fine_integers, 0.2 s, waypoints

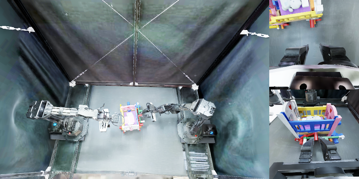R 103 -67 88, -15 88 -46, 99 15 -2, 14. L 3 173 183, -1 -26 -97, -100 0 1, 27. Camera -262 9 1215, 47 -1 -88, 2 -100 2
10292,-6692,8828,-14176,-16276,-8368,1359,312,17314,18310,20795,-20768,2682,2748

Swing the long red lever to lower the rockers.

10279,-7439,7589,-14467,-16288,-8094,0,299,17280,18358,20731,-20813,2704,2834
